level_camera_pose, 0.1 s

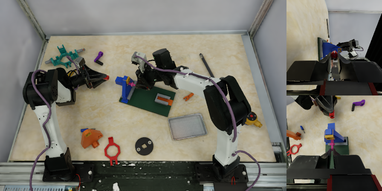R -60 849 528, -82 52 21, 34 16 93, 7. L -214 861 583, 91 -2 42, -2 -100 1, 22. Camera 953, -3 87 49, 100 4 0
R485712382418552521534516593007 L446715396591498542498400501022

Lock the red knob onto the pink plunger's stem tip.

R486711382420552531535499594000 L446715396591498542498400501000
